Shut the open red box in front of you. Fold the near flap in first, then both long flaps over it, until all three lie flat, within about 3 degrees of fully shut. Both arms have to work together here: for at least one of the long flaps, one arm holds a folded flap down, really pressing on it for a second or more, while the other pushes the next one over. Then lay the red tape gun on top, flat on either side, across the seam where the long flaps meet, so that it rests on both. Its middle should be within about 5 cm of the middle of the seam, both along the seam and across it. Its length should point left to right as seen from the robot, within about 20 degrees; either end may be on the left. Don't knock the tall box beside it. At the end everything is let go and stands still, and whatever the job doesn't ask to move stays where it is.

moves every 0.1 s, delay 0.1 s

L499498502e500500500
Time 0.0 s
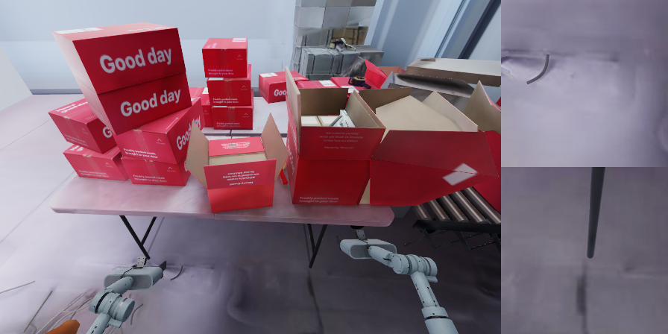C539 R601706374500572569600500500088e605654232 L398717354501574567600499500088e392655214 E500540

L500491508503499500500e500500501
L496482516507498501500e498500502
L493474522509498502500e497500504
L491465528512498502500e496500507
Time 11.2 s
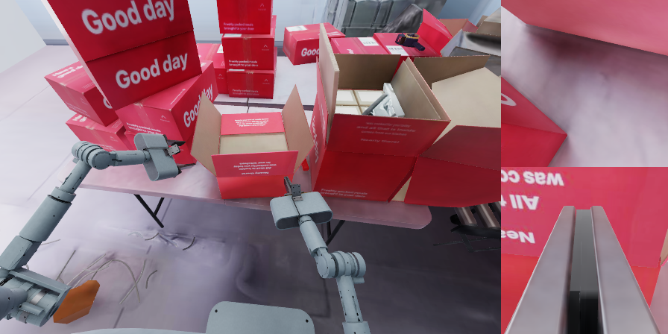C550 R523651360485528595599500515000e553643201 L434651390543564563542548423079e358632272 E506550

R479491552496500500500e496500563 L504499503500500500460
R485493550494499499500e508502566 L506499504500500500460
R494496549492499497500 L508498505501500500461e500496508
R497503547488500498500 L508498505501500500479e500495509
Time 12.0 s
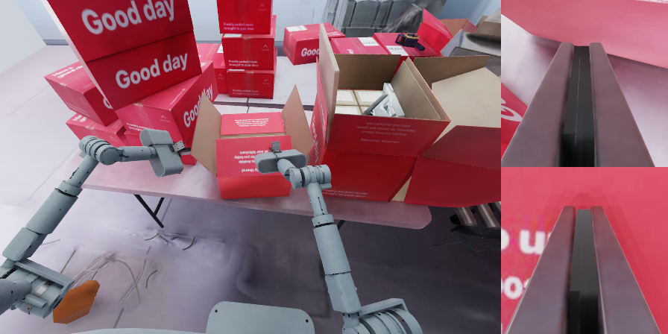C550 R514657399487555582599500515000e551634252 L439650393543564564541549424000e359631276 E506550

R499521519491500498500e517485539 L503500502
R499518511493500499500e520491529 L502500502
R501511506497499498500 Le495494505
R502507503 Le494494504
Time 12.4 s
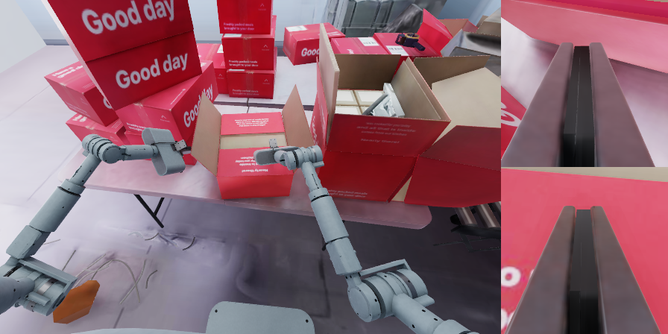C550 R514666406488566574599500515000e555628267 L440649394543564564542549423000e360631277 E506550

R500506501
R500506499e513503506
R500503500e513503506
R502501501
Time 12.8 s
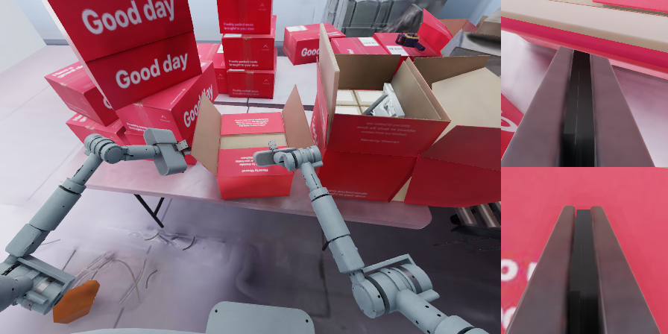C550 R514668406488566574599500515000e558629268 L441650393543564564541549423000e360630278 E506550

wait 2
R500502500
R500504500
R500503500
Re505500503
Re505500503
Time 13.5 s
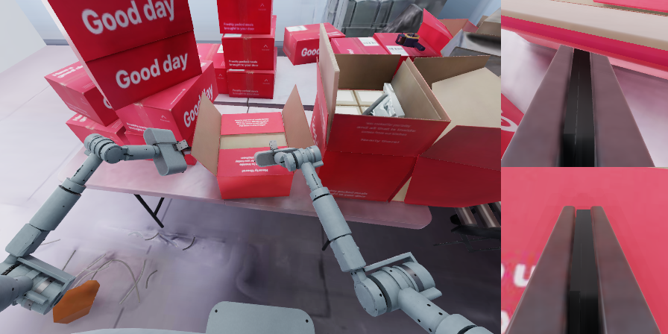C550 R514669406489566574599500515000e559629269 L441650394543564564541549423000e360630278 E506550

hold
hold
R500502500 L506497500499500501500
R499504500 L512494500
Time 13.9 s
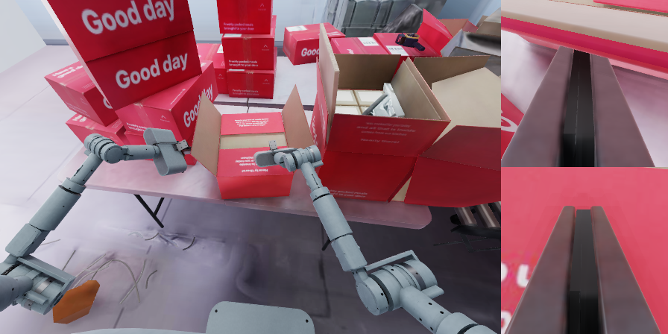C550 R514669406488566574599500516000e560629269 L441649394543564564541549423000e360630279 E506550

R500503500 L516491501
Re509501504 L517492501499500501500
Re510501505 L517492501e507493516
L516493501499500500500e505493514
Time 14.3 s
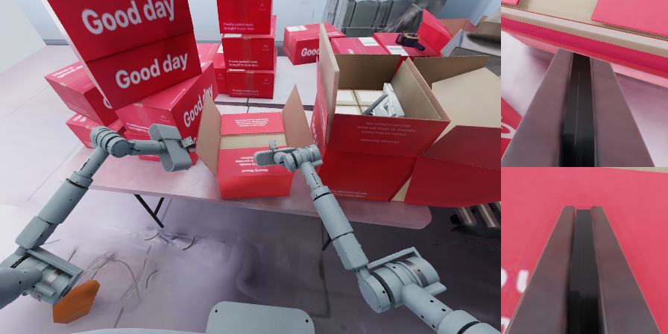C550 R514669407488566575599500515000e562629270 L447647394541566563541548423000e364629283 E506550

L515495501
L515495501499500501500
L515497500
Re509500505 L516497501499501501500
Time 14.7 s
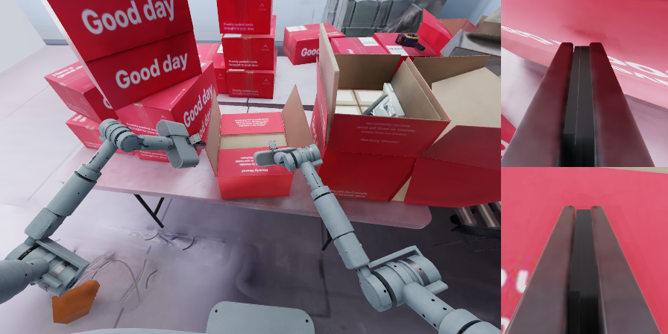C550 R514669407488566575599500516000e563629271 L453645394541567562541548422000e367627288 E506550

Re510500505 L516499501498501501500
L516498502498500501500
L515499501
L516500501499500501500
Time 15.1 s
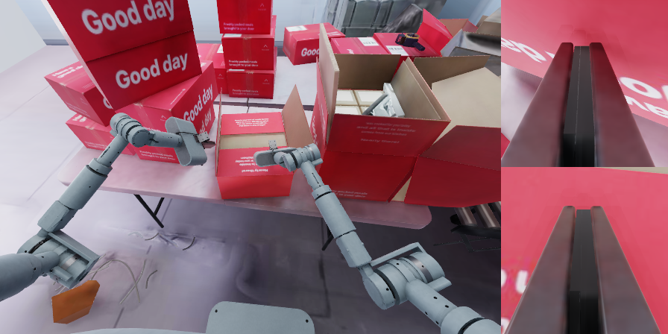C550 R514669407488565575599500516000e565629272 L460644395540570560539546421000e373626293 E506550

L516502500498500501500
L516502500
Re507500504 L516503501498500501500
Re507500504 L517505501497500502500e512492513
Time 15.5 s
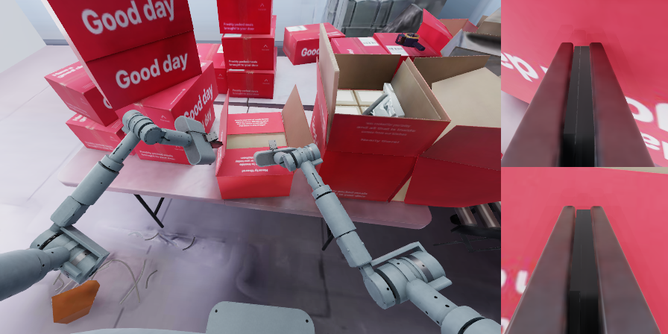C550 R514669407488565575599500516000e565629272 L466645395539572558539545419000e379625296 E506550

L518506501497500502500e511492512
L516508501497500502500
L516508501497501502500
L516510500497501502500
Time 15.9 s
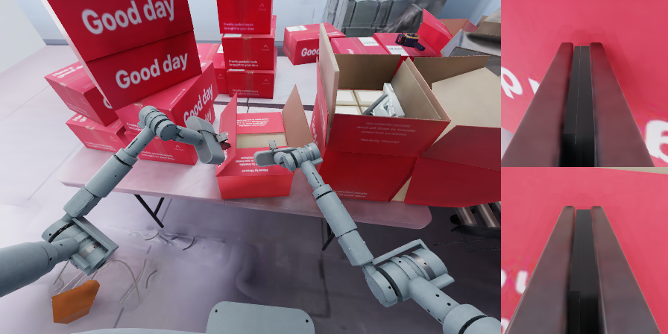C550 R514669407488565575599500516000e566629273 L473648396536575555538542417000e385623300 E506550

L519516501497500502500
L522521501497500502500
L519524500496501502500e512493509
L516526500496502503500e508491510
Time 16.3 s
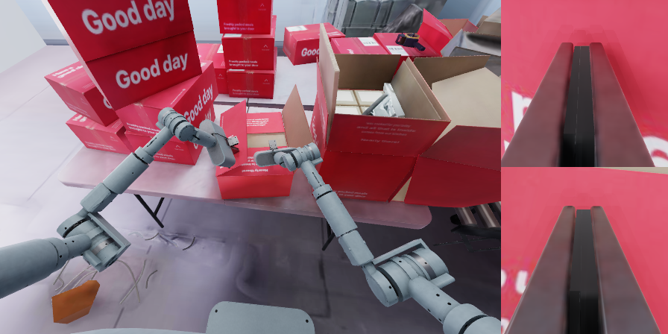C550 R514669407488565575599500516000e567629273 L481656396534579551536539415000e392622303 E506550

R501495495501501501500e507504498 L509520501498503503500
R503489490502502501500e510509493 L505514500498502501500
R506482479505502500500 L502507499
R508477471507503501500 Le494493505
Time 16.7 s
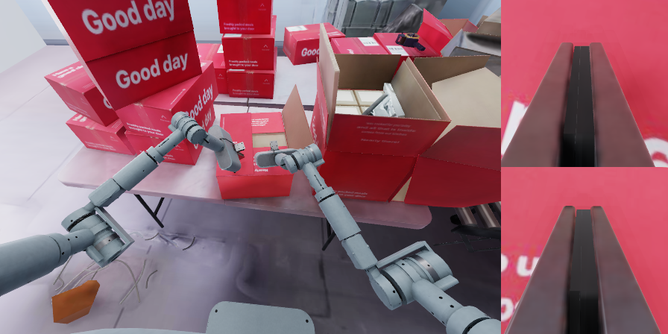C550 R515666403489564576599500513000e570632270 L485664396533582547533536413000e394620305 E506550

R515482460507504503500 Le492492506
R520487453508505504500
R521491452507506503500
R519493454506505503500e520521455
